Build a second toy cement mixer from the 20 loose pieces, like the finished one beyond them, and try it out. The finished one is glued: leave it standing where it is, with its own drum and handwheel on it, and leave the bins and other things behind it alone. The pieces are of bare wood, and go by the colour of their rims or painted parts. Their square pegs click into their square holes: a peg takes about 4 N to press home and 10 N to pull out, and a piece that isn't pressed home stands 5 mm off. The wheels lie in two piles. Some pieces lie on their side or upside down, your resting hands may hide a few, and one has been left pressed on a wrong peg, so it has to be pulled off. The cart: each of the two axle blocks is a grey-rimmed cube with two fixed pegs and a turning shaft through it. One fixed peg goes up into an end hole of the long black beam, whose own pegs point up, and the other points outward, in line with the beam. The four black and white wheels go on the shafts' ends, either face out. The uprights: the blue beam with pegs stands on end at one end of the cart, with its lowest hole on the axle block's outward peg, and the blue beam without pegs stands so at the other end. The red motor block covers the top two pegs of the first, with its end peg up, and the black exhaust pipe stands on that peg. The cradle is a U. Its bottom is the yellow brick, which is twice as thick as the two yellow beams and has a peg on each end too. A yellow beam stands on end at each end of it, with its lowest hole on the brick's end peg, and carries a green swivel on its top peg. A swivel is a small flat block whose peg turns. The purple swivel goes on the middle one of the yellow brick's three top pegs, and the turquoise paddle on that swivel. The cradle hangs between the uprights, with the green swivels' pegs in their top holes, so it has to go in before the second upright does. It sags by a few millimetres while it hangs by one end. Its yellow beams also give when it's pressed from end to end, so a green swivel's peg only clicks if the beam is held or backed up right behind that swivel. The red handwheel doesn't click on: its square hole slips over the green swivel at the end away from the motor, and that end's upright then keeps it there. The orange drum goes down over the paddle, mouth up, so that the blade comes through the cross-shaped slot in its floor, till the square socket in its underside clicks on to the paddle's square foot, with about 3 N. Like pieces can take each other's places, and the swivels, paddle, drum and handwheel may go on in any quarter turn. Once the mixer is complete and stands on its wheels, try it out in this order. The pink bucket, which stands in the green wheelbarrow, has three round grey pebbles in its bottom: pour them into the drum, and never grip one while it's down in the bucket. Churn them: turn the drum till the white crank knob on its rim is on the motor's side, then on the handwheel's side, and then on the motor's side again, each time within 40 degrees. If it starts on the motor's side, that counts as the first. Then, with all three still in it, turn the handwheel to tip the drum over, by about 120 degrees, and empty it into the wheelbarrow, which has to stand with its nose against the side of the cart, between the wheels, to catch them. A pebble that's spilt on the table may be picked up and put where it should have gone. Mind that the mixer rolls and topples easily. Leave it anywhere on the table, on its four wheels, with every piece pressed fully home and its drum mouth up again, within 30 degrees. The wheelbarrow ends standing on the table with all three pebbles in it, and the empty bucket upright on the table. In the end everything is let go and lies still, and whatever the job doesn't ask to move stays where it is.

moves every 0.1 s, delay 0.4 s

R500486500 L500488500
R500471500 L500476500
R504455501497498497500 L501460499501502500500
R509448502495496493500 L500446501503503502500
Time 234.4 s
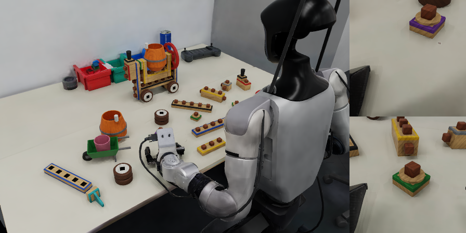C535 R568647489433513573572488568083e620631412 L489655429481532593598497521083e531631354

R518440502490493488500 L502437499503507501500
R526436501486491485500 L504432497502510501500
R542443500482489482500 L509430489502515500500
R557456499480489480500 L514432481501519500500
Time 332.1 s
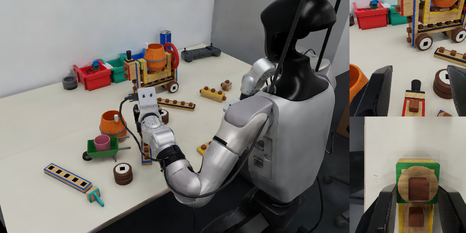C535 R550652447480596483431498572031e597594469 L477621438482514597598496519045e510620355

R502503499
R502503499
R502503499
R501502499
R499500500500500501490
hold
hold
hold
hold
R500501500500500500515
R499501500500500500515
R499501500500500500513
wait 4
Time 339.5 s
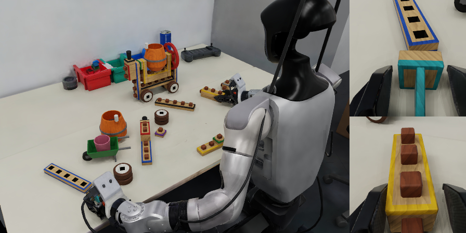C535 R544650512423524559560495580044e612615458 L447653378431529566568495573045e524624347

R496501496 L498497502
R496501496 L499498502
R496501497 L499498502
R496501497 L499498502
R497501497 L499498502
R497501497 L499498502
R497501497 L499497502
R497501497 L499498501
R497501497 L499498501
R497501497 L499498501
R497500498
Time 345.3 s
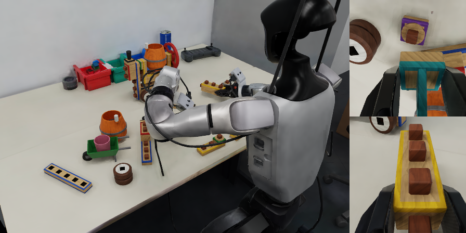C535 R543644511421525557557494582031e615611460 L490636447479596516472510404031e492598389

L499500507
L500496507
L500495507
L501495507
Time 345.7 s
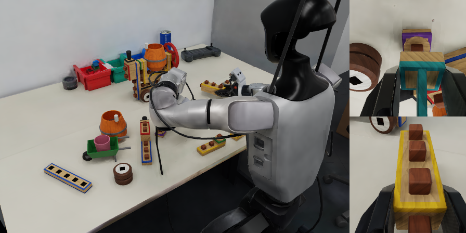C535 R543644511421525557557494582031e615611460 L490642448475596508465499406031e494597395

L501494507
L501494507
L501494507
L501494507
L501494507
L501494507
L501494507
L500495506
L499496505
L500497503
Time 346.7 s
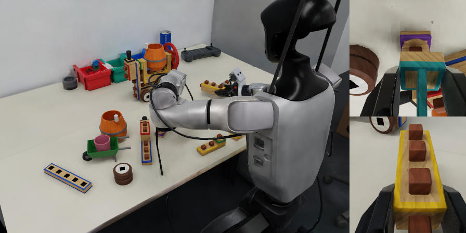C535 R543644511421525557557494582031e615611460 L490642448474596508466499406031e494597395

L500497503
L500498502
L500498502
L500498502
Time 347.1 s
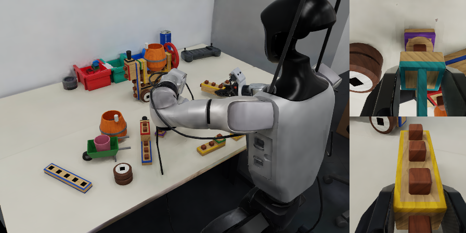C535 R543644511421525557557494582031e615611460 L490642449474596509466500406031e494597396

L500498502
L500498502
L500498502
L500499502
L500499501
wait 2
L498504501500499501490
L496508501501498501490
L493512500501497502490
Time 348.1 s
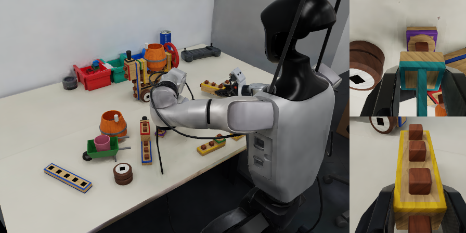C535 R543644511421525557557494582031e615611460 L490641449474596510466500406031e494597396

L493514498500496502490
L495510499500497502490e500498501
L498506499e500496501
L499506498
L500507497
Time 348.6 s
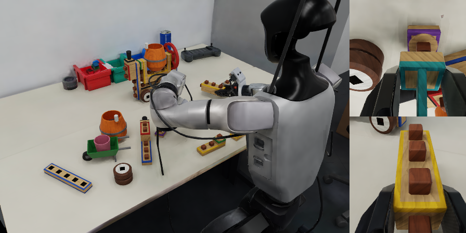C535 R543644511421525557557494582031e615611460 L488644450472595511468501405031e494597396

L500507498
L500508498
L499506498
L500505498
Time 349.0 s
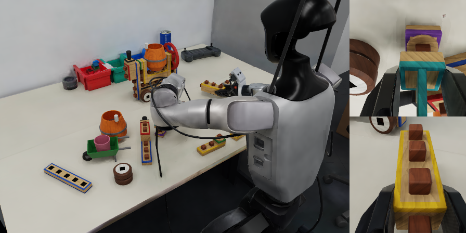C535 R543644511421525557557494582031e615611460 L488645450470595511469501405031e494597396

L500504498
L500503498
L500504498
L500504498
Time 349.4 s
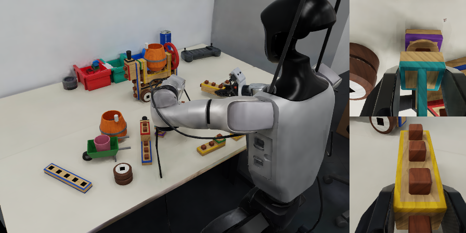C535 R543644511421525557557494582031e615611460 L488646450471595511469502405031e494597396

L500504498
L501503498
L501504498
L500503498
L500503498
L500504498
L501503498
L501503498
L501503498
L500503498
L500503498
L500503498
L501503498
L501503498
L500503498
L500503498
L500503498
L501503498
L501503498
L501503497
L500503496
L500502496
L500502495
L500502495
L500502496
L500502496
L500502497
L500502497
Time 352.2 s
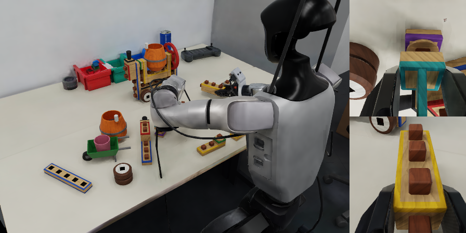C535 R543644511421525557557494582031e615611460 L488646450471595512469502405031e494598396

L500501498
hold
hold
hold
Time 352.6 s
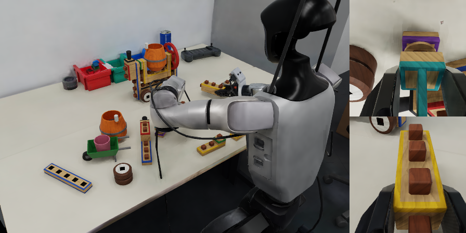C535 R543644511421525557557494582031e615611460 L488647449471595511469501405031e494598395

hold
L500503498499500499490
L500505498
L500507497
L500507498499500500490
L501509498
L501510497498500500490
L501509497
L501506498e500497502
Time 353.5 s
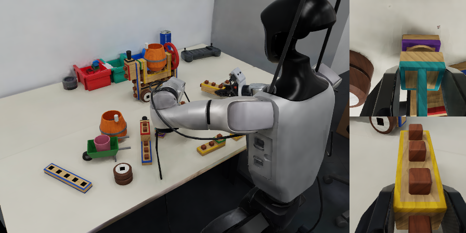C535 R543644511421525557557494582031e615611460 L488648448471595510469501405031e494598395

L501506498e500497502
L501506497
L501506497
L501506497
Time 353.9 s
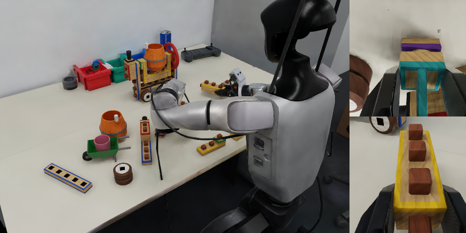C535 R543644511421525557557494582031e615611460 L488649448471595510469500405031e494598395

L501506497
L501506497
L500502500500500499490
L499499502501500500490
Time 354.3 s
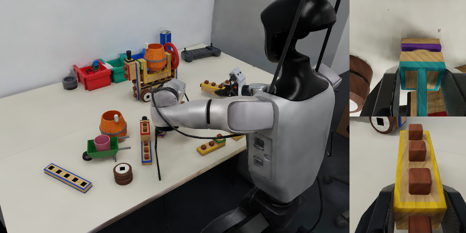C535 R543644511421525557557494582031e615611460 L488649449470595510469500405031e494597396

L499499502
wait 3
R496490494501497500490 L500487501
R493481488502494499490 L501474501501501500490
R486469478502488498490 L506458501502508500490
R481463470502484498490 L513451503504514500490
R475467458503478497490 L520443503506522500490
R470475449504474496490 L525437503507527500490
R466489443505470494490 L529442504508533501490e500468488
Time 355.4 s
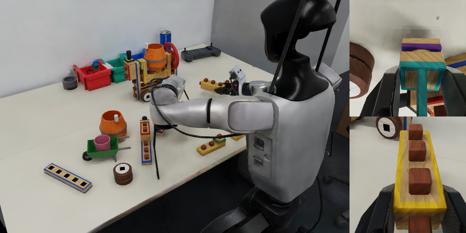C535 R542640509419524554553492584031e616608460 L488644449470595511468501405031e494595395

R467499442506469493490 L532452504508536502490e501473490
R467507441506468492490 L532476502507536502490
R468507440506468493490 L531493501506534501490
R470513444506469493490 L525500502507528501490
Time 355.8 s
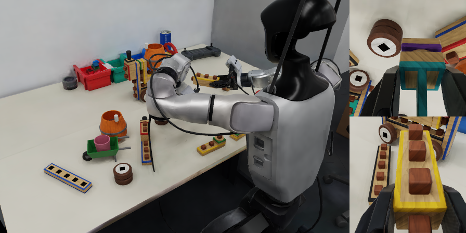C535 R530626493407524529526485595031e616602463 L494621450474592528442508419031e492585391

R473518448505472493490 L519503502506523502490
R478521460505477493490 L511508503504514502490
R484521468504482494490 L505512504502507501490
R492515483503490496490e486510498 L501510504
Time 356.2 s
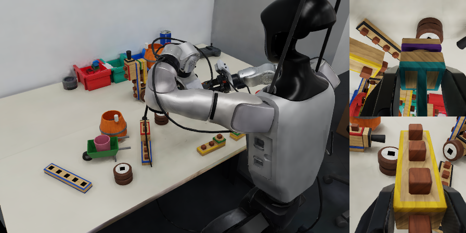C535 R517626473404528495488477596031e608602466 L505615451488589544414513450031e492581389

R497509492501495498490e494508498 L501504503
R499502499
hold
R499500498
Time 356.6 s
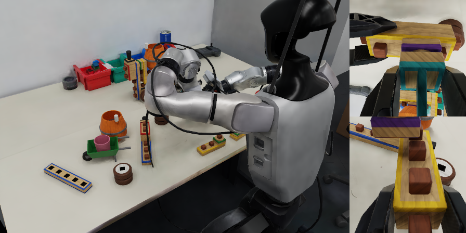C535 R510632460410535474464474590031e600605467 L507619451493588548409514461031e492582388

R499500498
R499500498
R499500498
R499500498
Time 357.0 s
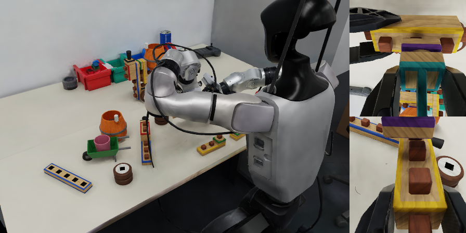C535 R510633460410535474463473589031e599606466 L507619452493587548409514461031e492583389

hold
hold
hold
L499503503501499501490
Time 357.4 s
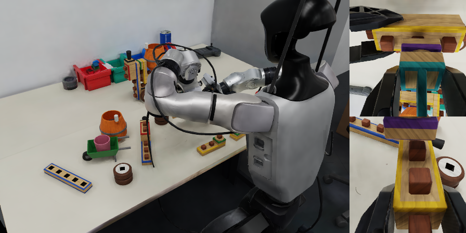C535 R510633460410535473463473589031e599606466 L508619452493587548409514462031e492583389

L499505507501498502490
L500505506
L500503503
L498504500
L499506500
L500507501
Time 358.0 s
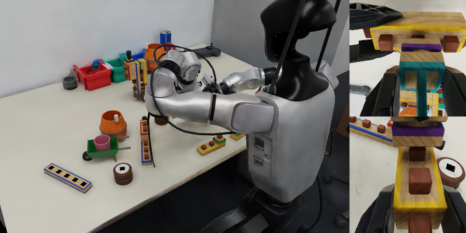C535 R510633460410535473463474589031e599606466 L508620454492587549409514461031e492584389

L501508501
L501505501
R499498499 L500504500
R499497499 L501503499
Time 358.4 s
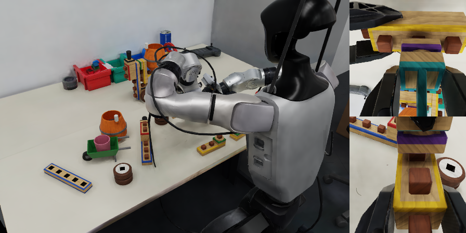C535 R510633460410535473463474589031e599606466 L507621454490587549409513460031e492584390

R499497499 L501503499
R499497499 L501503499
R499497499 L501503499
R499497499 L501503498
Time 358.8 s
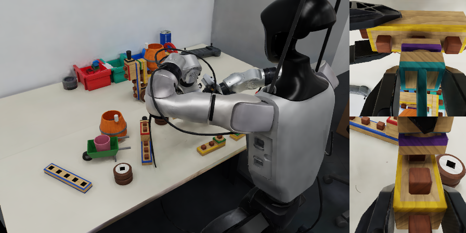C535 R510633460411536474463474589031e599606466 L507622455490586550409513460031e492585390

R499497498 L501502498
R499497499 L501503498
R499498499 L501503498
R499498499 L500503499
R499498499 L500503498
R499497499 L501503498
R499497499 L501503498
R499498499 L501503498
R499498499 L501503498
R499498499 L501502498
R499498499 L500502498
R499498499 L500502499
R499497499 L500502499
R499498499 L500502499
R499498499 L500502498
R499498499 L500502498
R499498499 L500502499
R499498499 L500502499
R499498499 L501502498
R499498499 L502501497499501499490
R499498499 L502500496
R499498499 L502500496498501498490
L502500497
L502500497
L502501498
L502501498
L502501498
